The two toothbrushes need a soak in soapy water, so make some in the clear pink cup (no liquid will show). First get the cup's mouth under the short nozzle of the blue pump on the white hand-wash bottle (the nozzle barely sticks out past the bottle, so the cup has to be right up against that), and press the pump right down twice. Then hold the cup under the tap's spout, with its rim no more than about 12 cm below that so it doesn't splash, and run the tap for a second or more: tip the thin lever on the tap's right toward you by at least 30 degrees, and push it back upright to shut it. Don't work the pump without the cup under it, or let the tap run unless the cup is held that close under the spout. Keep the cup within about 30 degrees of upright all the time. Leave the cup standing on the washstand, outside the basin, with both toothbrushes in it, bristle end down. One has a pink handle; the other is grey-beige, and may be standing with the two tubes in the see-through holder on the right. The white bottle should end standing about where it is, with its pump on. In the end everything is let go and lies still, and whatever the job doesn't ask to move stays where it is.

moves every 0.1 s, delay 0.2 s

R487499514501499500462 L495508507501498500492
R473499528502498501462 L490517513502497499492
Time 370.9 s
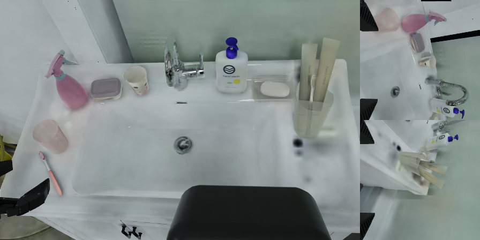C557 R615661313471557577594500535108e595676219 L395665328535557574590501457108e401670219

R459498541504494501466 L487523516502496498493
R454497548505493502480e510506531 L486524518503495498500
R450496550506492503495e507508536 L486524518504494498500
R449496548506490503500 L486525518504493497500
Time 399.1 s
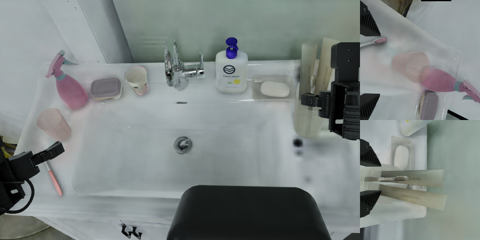C557 R564682375500576564600503496043e626634279 L378692354492577563596490525096e382657235

L497504477476490495466e474449517
L497507477476490496483
L499512476475490496500
L499514478476490495500
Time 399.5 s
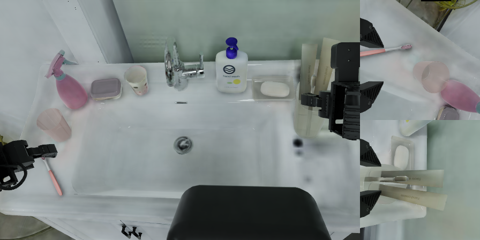C557 R564682375500576564600503496043e626634279 L379692345494594534590491542057e373643244

L499524483479491496500
L499533486480492496500e495475526
L500523490488496498500e497482517
L497509496496499501500
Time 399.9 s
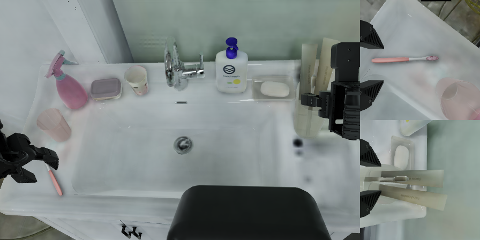C557 R564682375500576564600503496043e626634279 L381701338500600504583498555056e369633252

hold
hold
hold
hold
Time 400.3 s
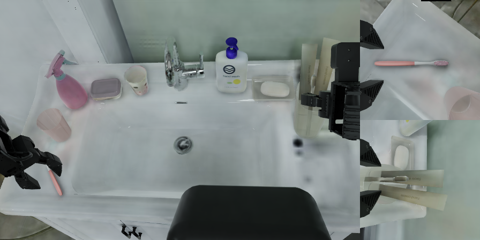C557 R564682375500577564600503496043e626635279 L380703337500600500583500556056e368629255

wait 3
R500510509500500500483 L500513499500500500471
R501520517500500500483 L500527498500500500471
R502526521500500500486 L500536495498500500477
R502526522500500500494 L500536495498499500491
R502520517 L500525495
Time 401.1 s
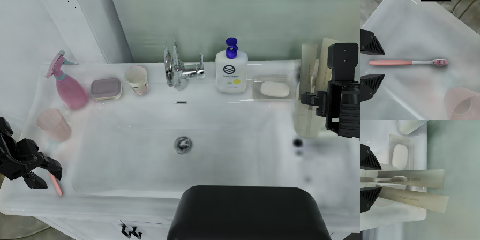C557 R564688380499576564600504496027e624637281 L380711338500600501583500556029e369630256

R501514511 L499514495
R501507506500500499474 L499507498
R501503503500500499474 L499506499
R501500502500500499482 L500505499500500500473
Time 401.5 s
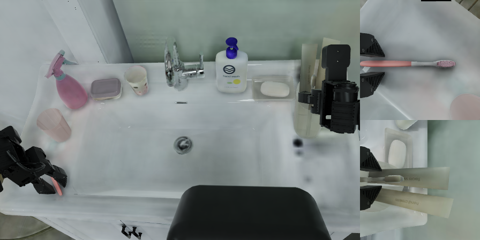C557 R564694385500577564600504496018e622640284 L380718337500600500583500556027e369630257

R501499502501500499492 L499505497500500500473
R502491506504500499492 L498504495499500500481
R502484508507500499492 L497504494498500500490
R502471510512500499492 L497496494498500501490
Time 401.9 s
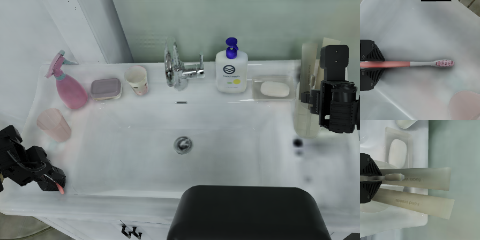C557 R564693386500576565600503496009e622640283 L381718338500600502583499556011e369630257

R501462510516500498492 L497489495499500501490
R500458506517500498492e505502487 L501477500503493495490
R499458502516499498492e505503486 L502469504506487490490
R501458500512500500492 L502467510509483487490
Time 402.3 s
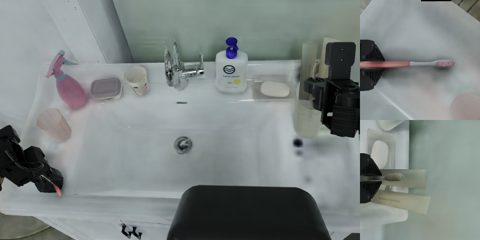C557 R564680389501561579600502496009e624639280 L380713336502600501581497559011e369631254

R503458499509501502492 L503467514510481486490
R501465497505505512492 L503469517510480486490e502502478
R497473493502508522492 L504471518510480486490e503502480
R491484492501509525492 L504473517509481486490
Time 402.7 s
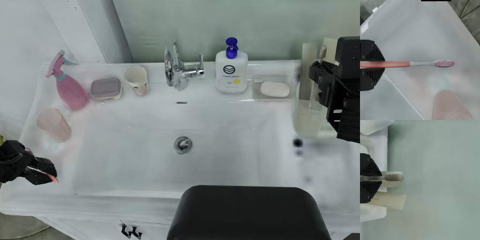C557 R565664389500551586599510494009e626638276 L382700342519596518560474576011e370634245

R486491493501509525492 L505474518509481485490
R480499494500509525492e491525499 L506474521510481485490
R478502494500509525492e487531500 L505475521510481486490
R476505494500508526492 L506476521510481486490e511526487
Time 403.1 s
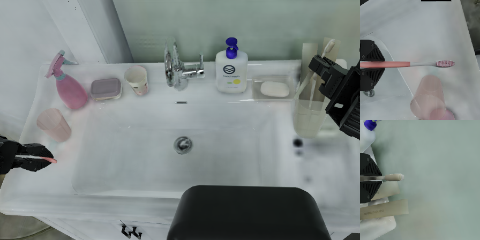C557 R560660387494549587588544481009e626642274 L383690350530587538529453583011e372637238

R476507495500508526492 L507476520509481485490e513532490
R475509495501509526492 L509476521510481484490
R475510495501509526492 L509476522511481485490
R473513494500508526492 L509479521510482485490e516535501
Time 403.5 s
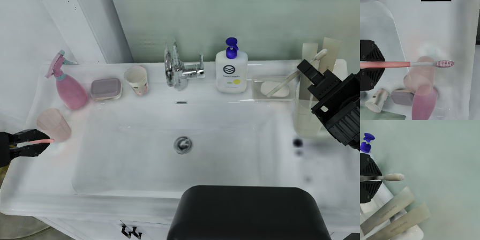C557 R551661385488546588562573471009e618655274 L384679359532573560494439579011e377647234

R472514494500508526492e462545493 L510478522510482485490e517537507
R470514494500508526492e455546490 L510477524510482484490
R471515494500509526492 L510477523510482485490
R469514494500509525492 L509480523510482485490e519535521
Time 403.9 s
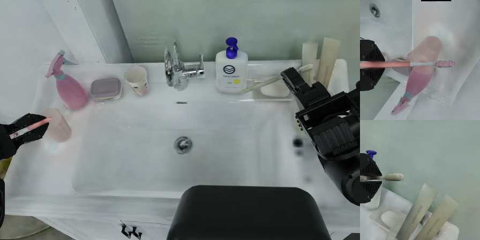C557 R542665383483541589533588466009e607669272 L385672367527559576464433565011e382658234

R465515492500508524492 L511480523510482485490e524539528
R477509495500504514492 L512479526510482484490
R491505497499501504492 L513480526510483485490
L511484526510483485490e531532543
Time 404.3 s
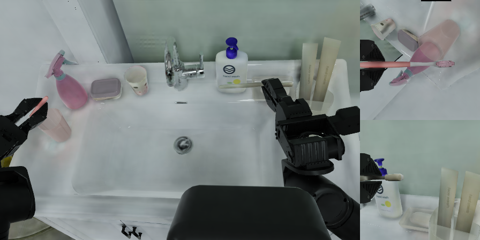C557 R529671379480536591497593463009e590682267 L385663378511541591432437536011e391671245

L512487527510483484490e541534549
L514492530511484484490
L512498530510484486490
L509503518505492491490
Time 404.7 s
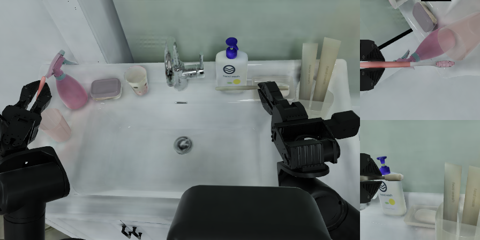C557 R529671379481536591497593463009e588683267 L386658387494528596416447510011e400681259

L508501508501499497490e516506511
L502500502e508503504
L505501502
L503501501
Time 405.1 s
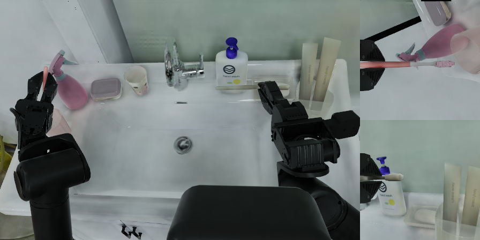C557 R529670380481536591497593463009e588683267 L388658393485522596411455497011e410686268

L503501501
hold
hold
hold
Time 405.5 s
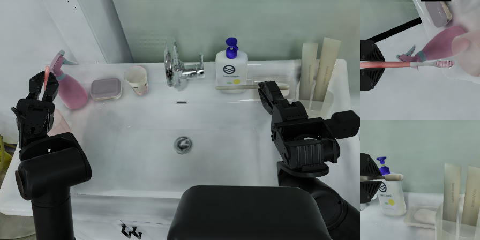C557 R530670380481536591497593463009e588683267 L388658393486522596411455497011e411687268

hold
L498515499
L495530498
L492542495
L491540495e520510478
L492539496498499500490e518508481
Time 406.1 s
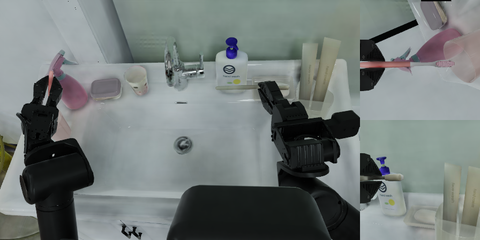C557 R530670380481536591497593463009e588683267 L388667393486522597411455497011e415689263

L493537496
L493527497
L495519497
L496512498
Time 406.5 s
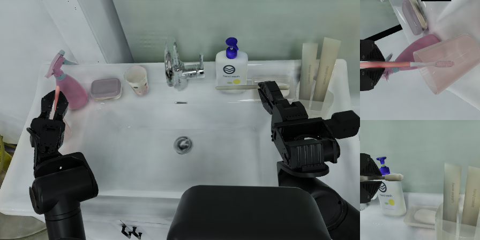C557 R530670380481536591497593463009e588683267 L386681391486523596411455498011e421691257

L497511498
L497507498500500500518
L498503498500500500518
L498500498500500500515
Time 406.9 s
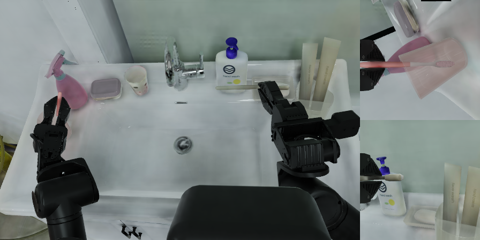C557 R530670380481536591497593463009e588683267 L385685391486523596411455498012e422692254

L499500498500500500506
L501495482
L504491467500500501500
L523490464502504509517
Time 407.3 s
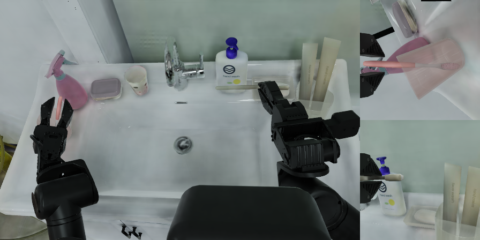C557 R530670380481536591497593463009e588683267 L385684389486523596411455498027e422691250

L541489469505508517517
L560494477504511519513e484482451
L567496483504511519505e475480464
L573495488504513519500
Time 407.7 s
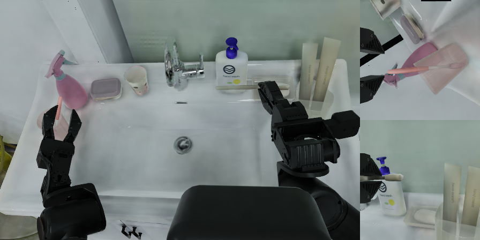C557 R530670380481536591497593463009e588683267 L399680377489516598421438501043e422689236

L574497489504512518500
L573495491504512518500
L574496492504512517500
L573495493504511517500
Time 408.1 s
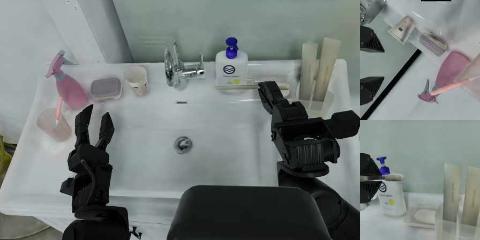C557 R530670380481536591497593463009e588683267 L427676374501509600443418508043e415684229

L574496494504511516500
L574496494504510515500
L573496493504510515500
L573495493503510514500e527514515
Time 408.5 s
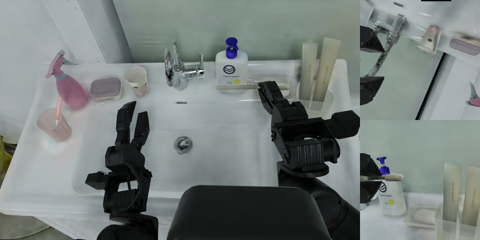C557 R530670380481536591497593463009e588683267 L454673373513505599468406509044e416686235

L571495493503509514500e532514514
L570495493503508512500
L571495492503508511500
L563494492502506508500
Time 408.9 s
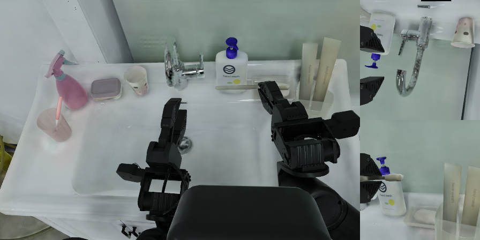C557 R530670380481536591497593463009e588683267 L483671371523505597489401507044e426691242

L554495493502504506500
L530497496501503503500
L511501498e500501508
Le495500506
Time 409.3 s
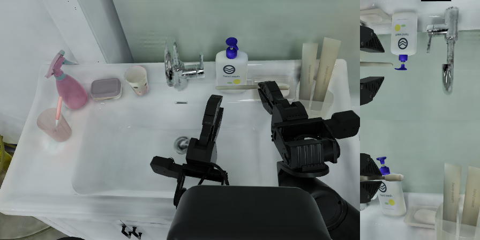C557 R530670380481536591497593463009e588683267 L503669369529505596499400505044e436694246

hold
hold
hold
hold
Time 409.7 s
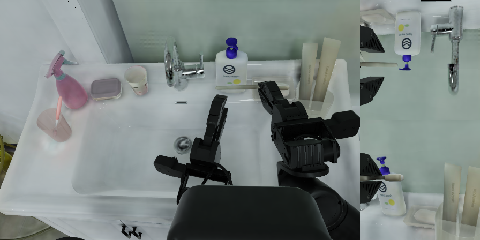C557 R530670380481536591497593463009e588683267 L503669369529505596499400505044e436694249

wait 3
L503500511500500501486
L506499521500500501486
L507497527501500501489
L507497527e503500535
L505498522e498499533
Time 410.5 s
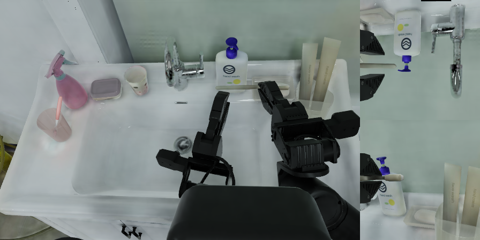C557 R530670380481536591497593463009e588683267 L505669375530506595500400506031e437695254

L506497516
L504500508500500500470
L501499503500500500470
L500499501500500500479e492498514
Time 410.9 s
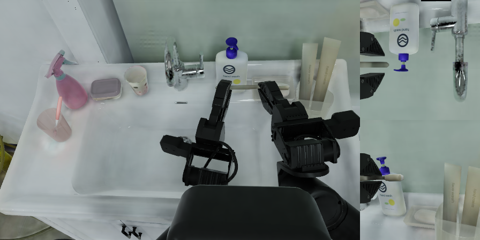C557 R530670380481536591497593463009e588683267 L507669382529506595501400506022e437694263

L500499501500500500491e489497517
R500500500500500500522 L500498501501500500491
R500500500500500500522 L500499500501500500491
R500500498500500500518
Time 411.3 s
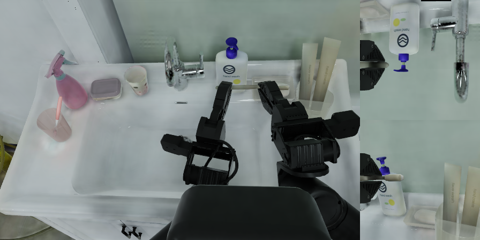C557 R530670380481535592496593463011e588683267 L507669382530505595501400505010e435694267

R500500497500500500508 Le492497513
R503495485 Le491497516
R505490474
R516485478
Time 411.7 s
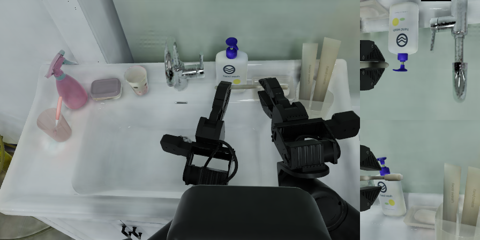C557 R530670378481535592496593463029e589683266 L506669382529505596500400505010e434694268

R527483486
R541479494 L483503493499501508491
R545477498e532483486 L465504487500502516491e449488502
R544477500e527484485 L448500487501503520491
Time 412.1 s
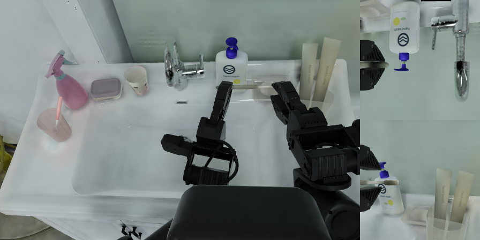C557 R540663371480536591496593463029e598679261 L505670381530508595505400507010e427691269

R540480499 L439500490501503521491
R523489499 L433493496502503521491
R509496500 L434491498501503521491
L435486501502503520491e432432493
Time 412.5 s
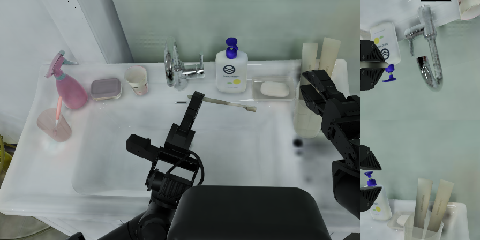C557 R554656372481535592496593464029e607674258 L482672376531518593535407506010e400678267

L435485502502503520491e438416494
L434483505502502520491
L436481506502502520491
L440481506502503520491
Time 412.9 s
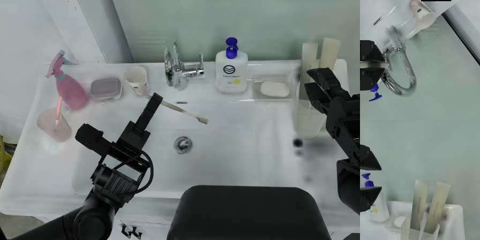C557 R554656372481535592496593464029e608673257 L458668376529525592558418504010e378649267

Re496504499 L435482506501503522491e524354515
Re495504499 L424478509502501524491e528389483
L426475511503500522491
L430478513502501521491
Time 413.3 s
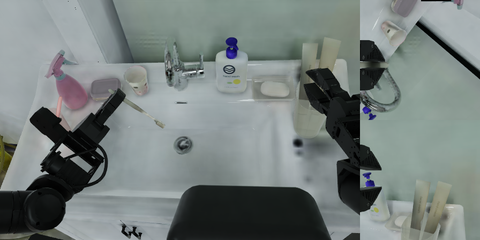C557 R554656372481535591497593463029e608674257 L435662378527533591577436500010e375595276

L430477515503501521491
L430478517503500521491
L431481518502501522491
L433484521503501524491
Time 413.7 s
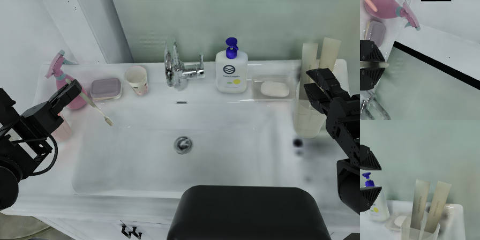C557 R554656372481535592496593463029e607674257 L405654382518539590594465496010e385572268

L434488524503501526491e506497512
L449500527502501525491e502506521
L462506530503500523491
L484506518502501512491
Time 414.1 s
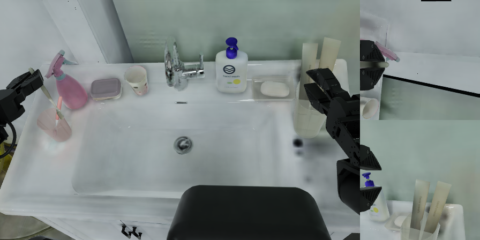C557 R554656372481535592496593463029e607674257 L381651390506542590600500493010e389569272

L494500506501500503491
L499496502
L499496502
L498496501
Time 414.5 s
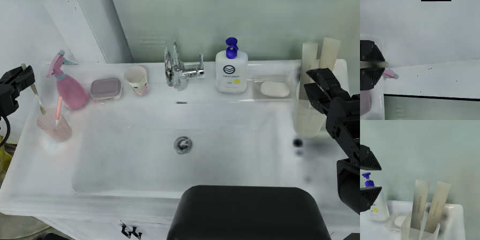C557 R554656372481535592496593463029e607674257 L377653395503543590599510492010e389571278

L498496501
L498496501
L499497500
L499498500
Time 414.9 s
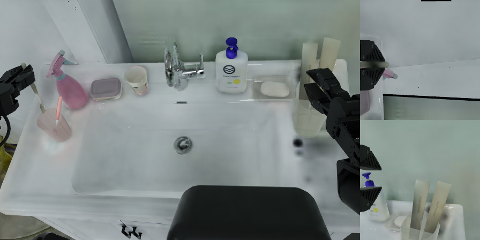C557 R554656372481535592496593463029e607674257 L377653395503542591599510493010e389571278

hold
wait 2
L499515500
L498530500
L499541499
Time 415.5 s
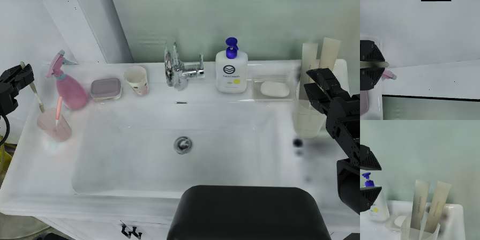C557 R554656372481535592496593463029e607674257 L376653395502541591599511493010e388573279

L499539500
L499538500
L499536501
L500526501e488523502
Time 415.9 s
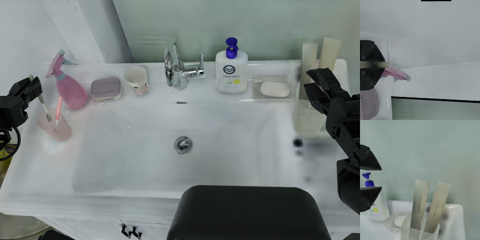C557 R554656372481535592496593463029e607674257 L375669395502542591599510493010e383582283

L501517500e491517499
L500511501
L501511501
L501507501500501500519
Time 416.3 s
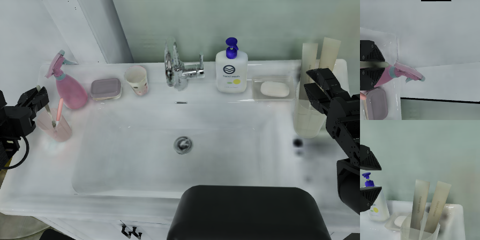C557 R554656372481535592496593463029e607674257 L375677395502542591599510493010e380590285

L501502501500501500519
L501499500500500500516
L502500498500500500506
L501494486
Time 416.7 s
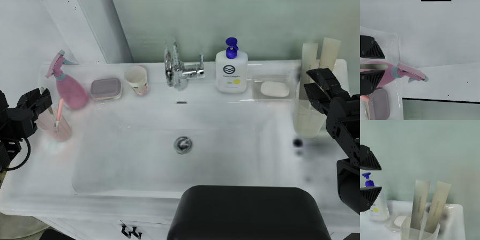C557 R554656372481535592496593463029e607674257 L374679395502542591599510493024e379591285

L499487473
L499478466
L501472464
L503469467
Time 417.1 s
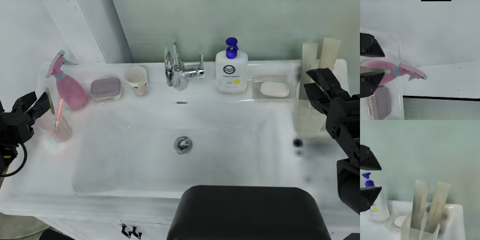C557 R554656372481535592496593463029e607674257 L375673386502542591599511493027e382584281

L503471469
L501483481e506483482
L499495493e500496490
hold
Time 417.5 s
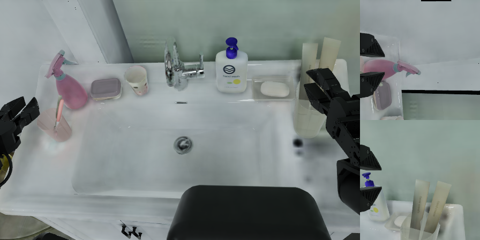C557 R554656372481535592496593463029e607674257 L376663375502542591599511493027e386574275

hold
hold
hold
hold
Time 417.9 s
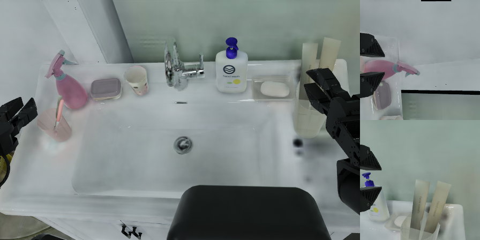C557 R554656372481535592496593463029e607674257 L376662375502542591599511493027e386573273

hold
hold
hold
hold
